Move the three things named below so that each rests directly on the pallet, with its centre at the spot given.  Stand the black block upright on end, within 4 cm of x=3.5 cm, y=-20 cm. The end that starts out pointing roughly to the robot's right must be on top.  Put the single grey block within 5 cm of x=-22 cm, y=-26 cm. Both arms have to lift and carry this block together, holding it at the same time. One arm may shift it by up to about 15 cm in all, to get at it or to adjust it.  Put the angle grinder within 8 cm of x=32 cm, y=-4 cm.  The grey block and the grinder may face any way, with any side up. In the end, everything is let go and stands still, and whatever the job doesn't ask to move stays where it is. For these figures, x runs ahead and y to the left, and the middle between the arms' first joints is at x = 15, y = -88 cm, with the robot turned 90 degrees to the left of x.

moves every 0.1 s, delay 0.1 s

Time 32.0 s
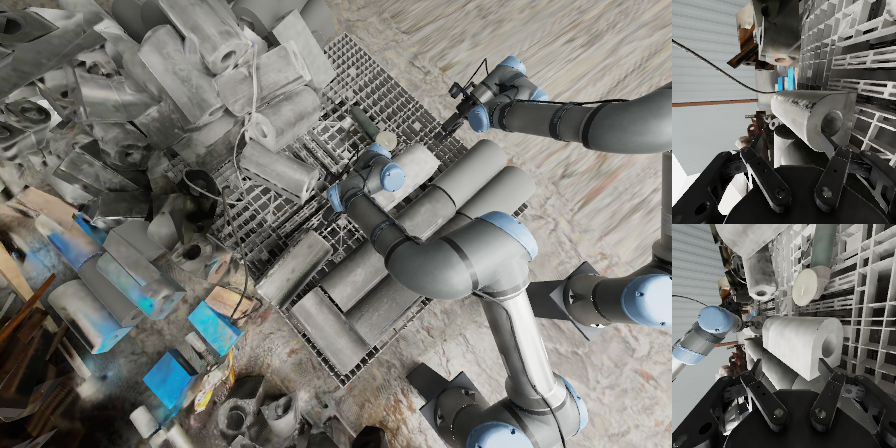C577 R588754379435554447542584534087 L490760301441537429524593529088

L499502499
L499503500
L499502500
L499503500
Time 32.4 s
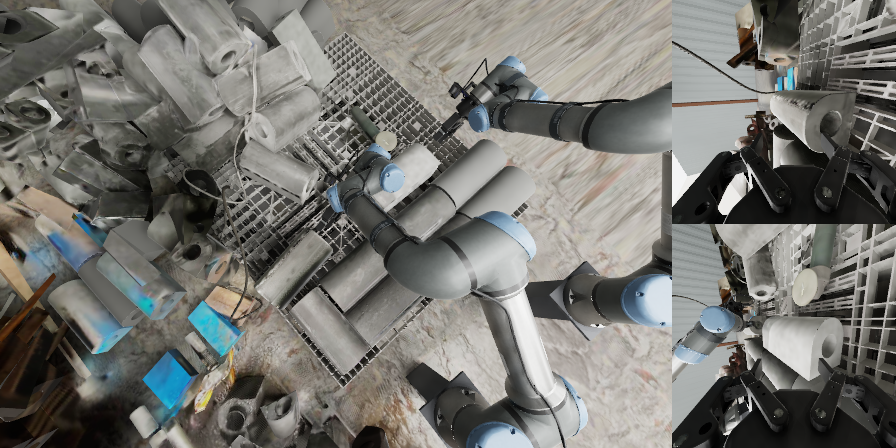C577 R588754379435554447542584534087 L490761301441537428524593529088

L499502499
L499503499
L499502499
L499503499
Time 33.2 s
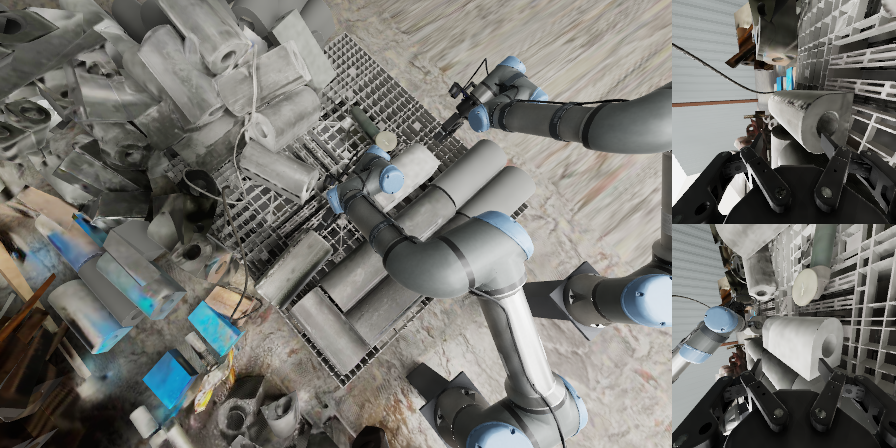C577 R588754379435554447542584534087 L490763301441537429524593529088

L498502499
L498502499
L498502498
L499502498
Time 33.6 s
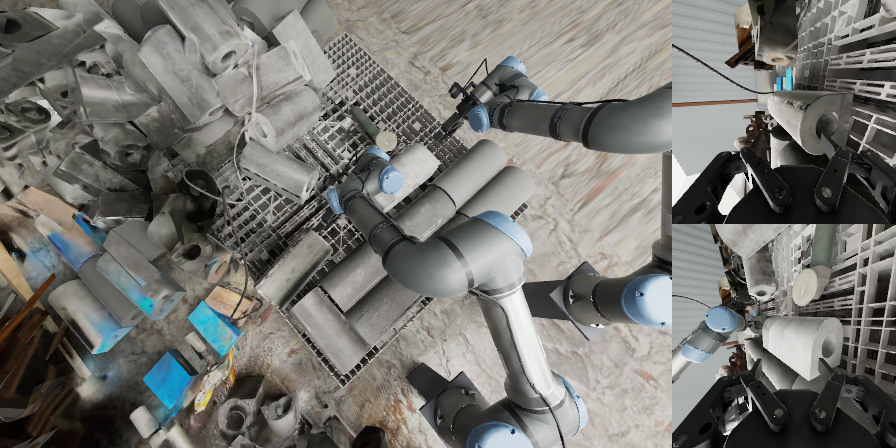C577 R588754379435554447542584534087 L490763301441537429524593529088

L498502498
L498502498
L498503498
L499503498
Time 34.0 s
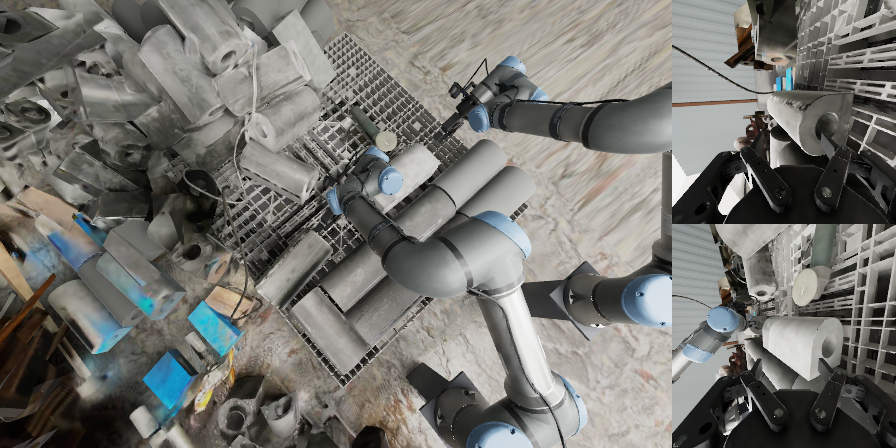C577 R588754379435554447542584534087 L489764300441537429524593529088

L498503498
L498502498
L498502498
L499502498
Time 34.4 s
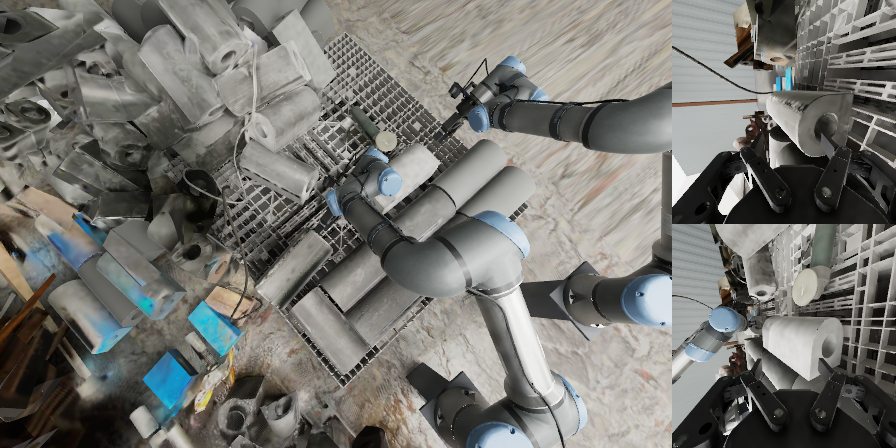C577 R588754379435554447542584534087 L489765300441537429524593529088

L498502498
L498503498
L498503498
L499503498
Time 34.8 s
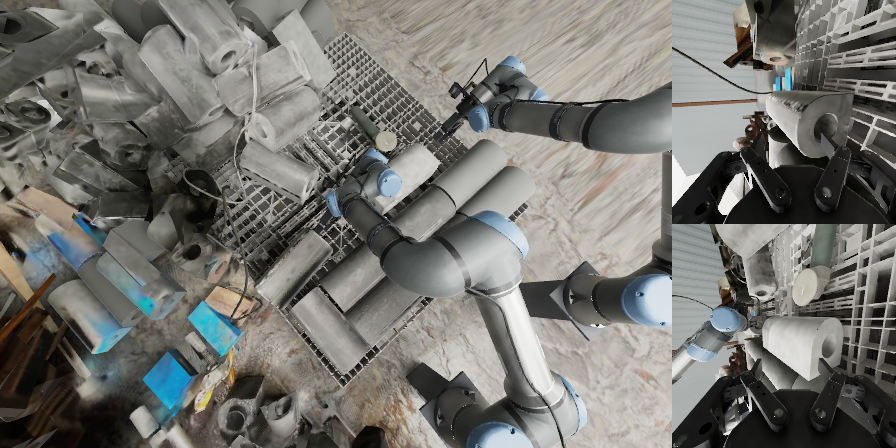C577 R588754379435554447542584534087 L489766299441537429524593529088

L499502498
L498502498
L498502498
L498503498
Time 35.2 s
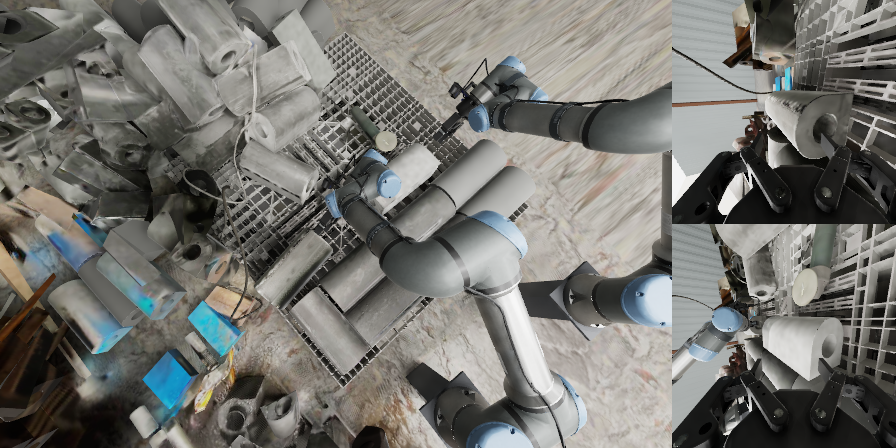C577 R588754379435554447542584534087 L488766299441537429524593529088

L499503498
L498502498
L498502498
L498502498
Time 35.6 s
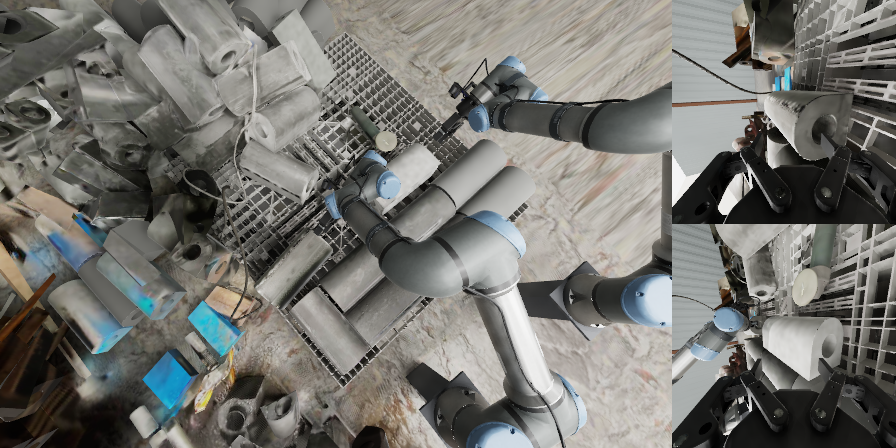C577 R588754379435554447542584534087 L488767299441537429524593529088

L499503498500501500500
L499502498
L499502498
L498501499
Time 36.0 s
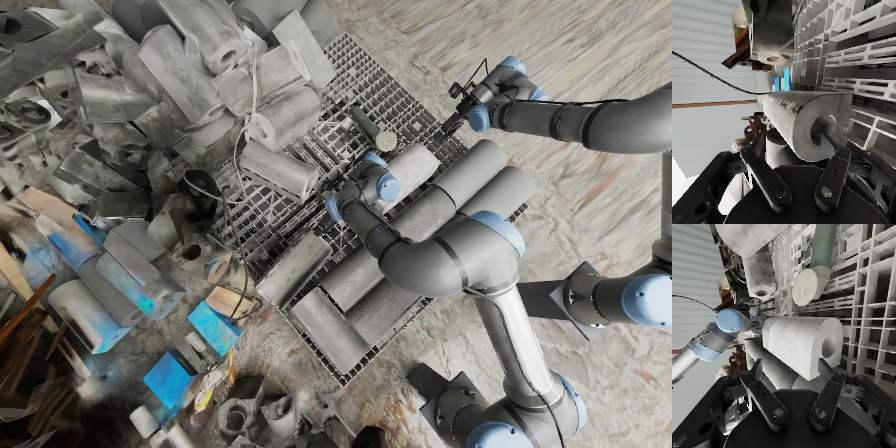C577 R588754379435554447542584534087 L488769298440537429524593528088

L498502498
L498502498
L498502498
L498502498
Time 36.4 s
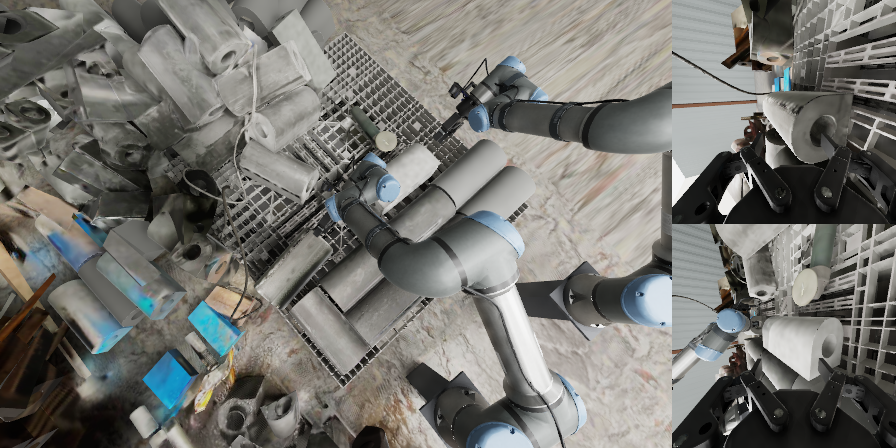C577 R588754379435554447542584534087 L487769298440537429524593529088

L498502498
L499502498
L499503498
L498503498
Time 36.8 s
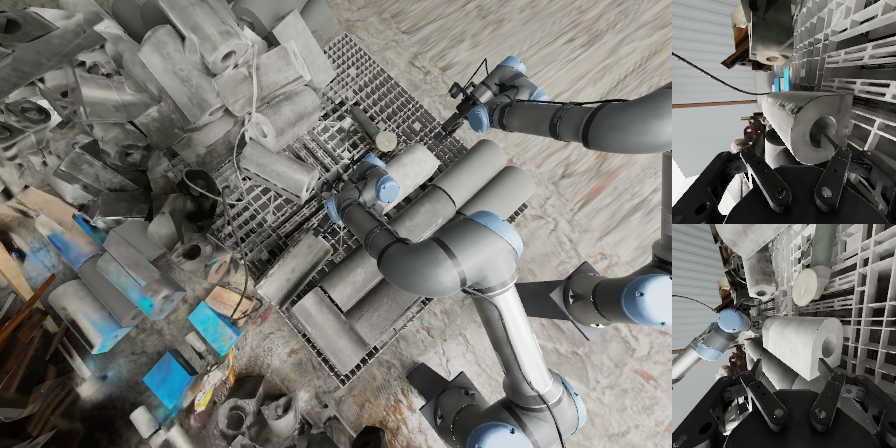C577 R588754379435554447542584534087 L487770297440537429524593529088

L498502498
L498501497
L498501497
L498501497
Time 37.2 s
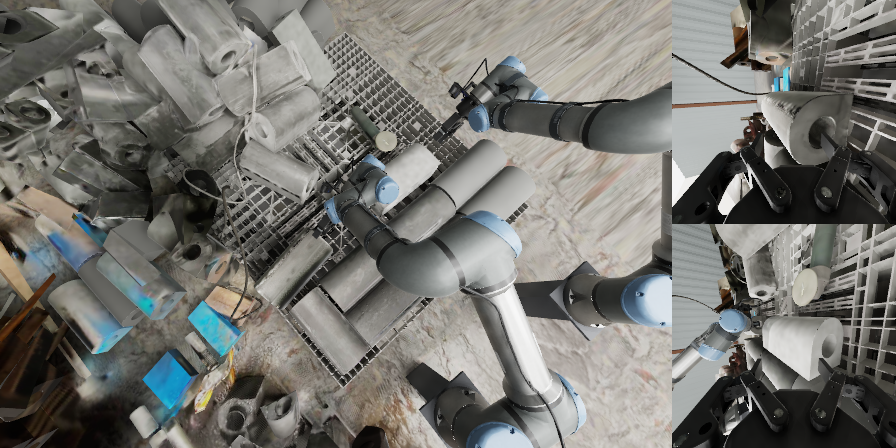C577 R588754379435554447542584534087 L487771297440537429524593528088

L497500498
L498501498
L497501498
L498501497
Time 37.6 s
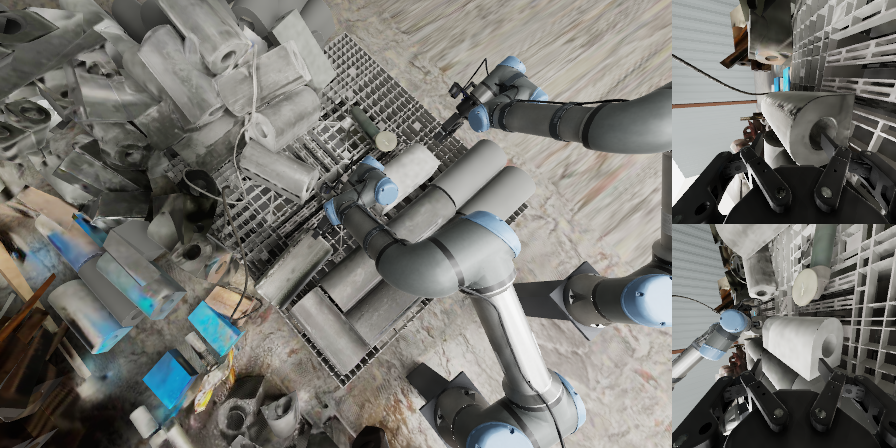C577 R588754379435554447542584534087 L486771296440537429524593529088

L497501497
L498501497
L497500498
L498501497
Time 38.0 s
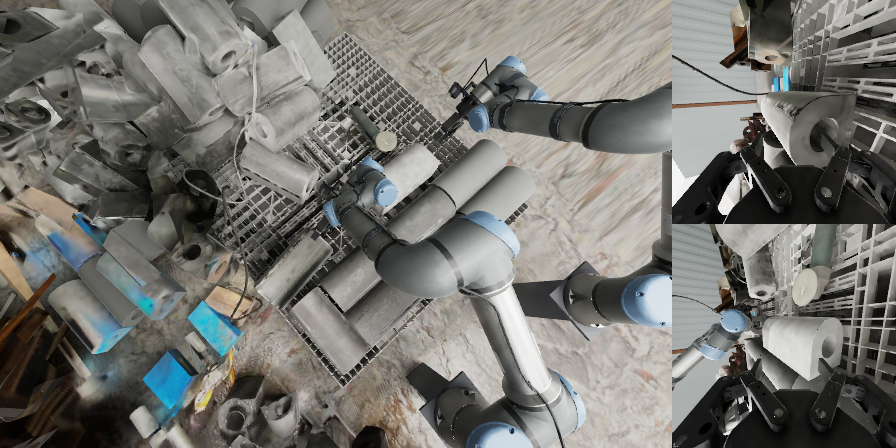C577 R588754379435554447542584534087 L485771295440537429524593529088

L497500497
L498500497
L497500498
L498500498
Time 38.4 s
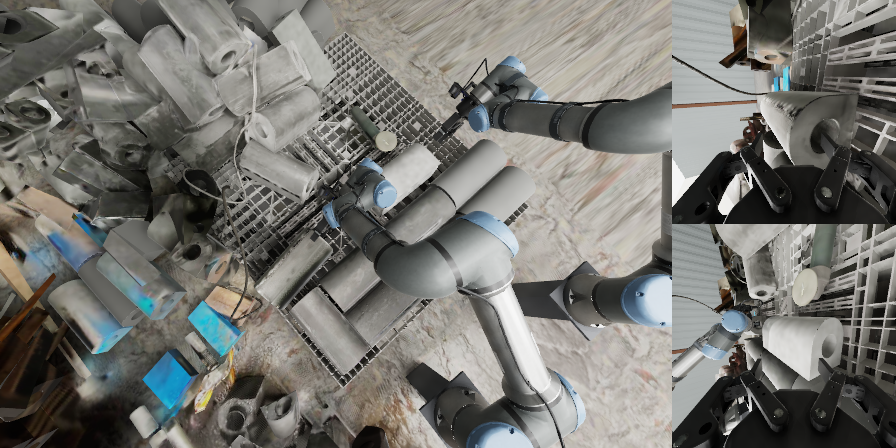C577 R588754379435554447542584534087 L485772294440537429524593528088

L497500498
L498500497
L497500498
L498500497
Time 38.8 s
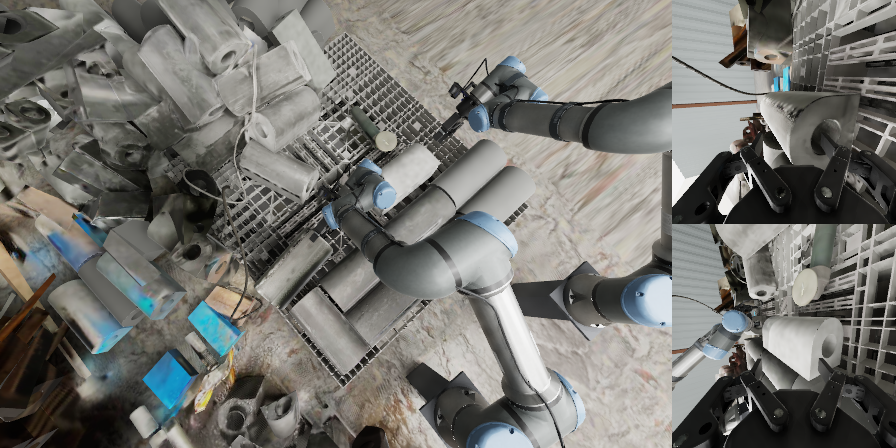C577 R588754379435554447542584534087 L484772294440537429524593528088

L497500498
L497500497
L497500498
L497500498
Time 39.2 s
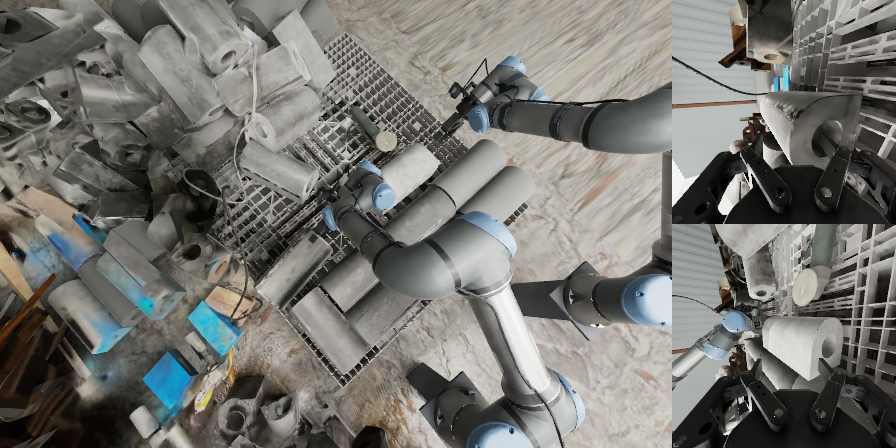C577 R588754379435554447542584534087 L484773293440537429524593528088

L498500498
L498500497
L498501497
L497500498
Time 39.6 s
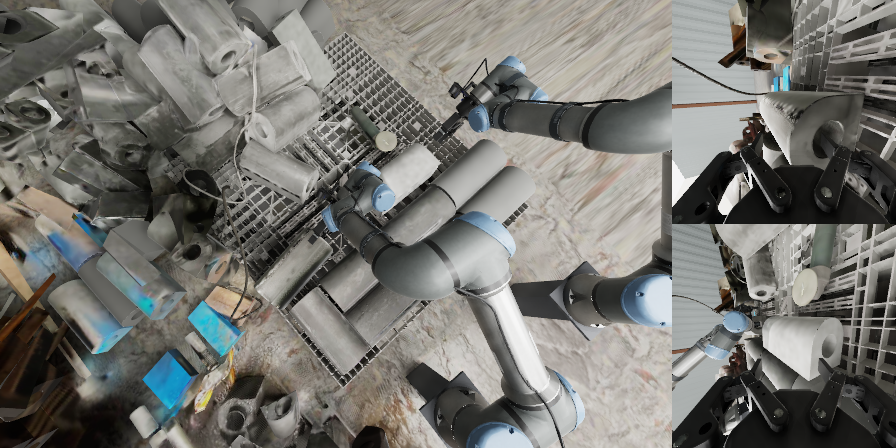C577 R588754379435554447542584534087 L483773292440537429524593528088

L497500498
L497501497
L497501497
L498501498
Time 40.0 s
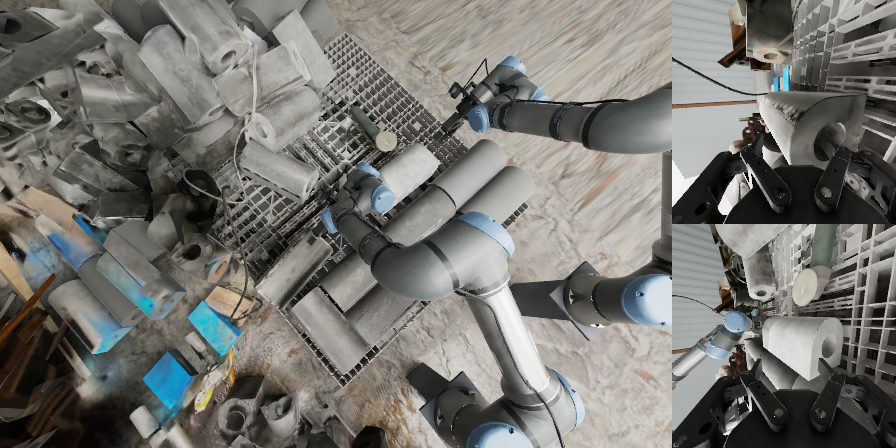C577 R588754379435554447542584534087 L482773292440537429524593529088

L498501498
L498501497
L497501497
L498501497
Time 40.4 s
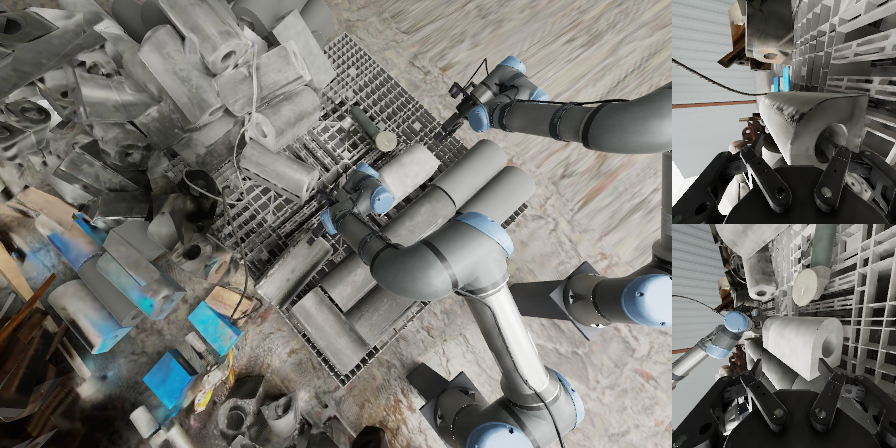C577 R588754379435554447542584534087 L482774291440537429524593529088

L498500497
L498501497
L497500497
L497500498
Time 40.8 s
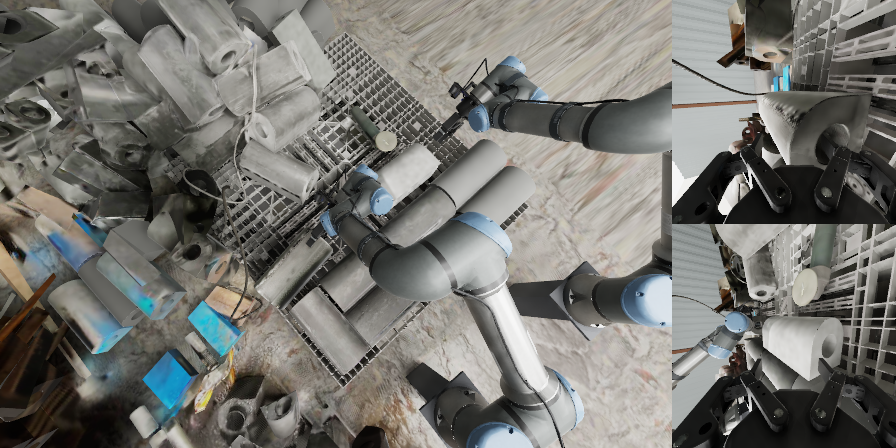C577 R588754379435554447542584534087 L481774290440537429524593528088

L497501498
L498501498
L498501497
L498500498
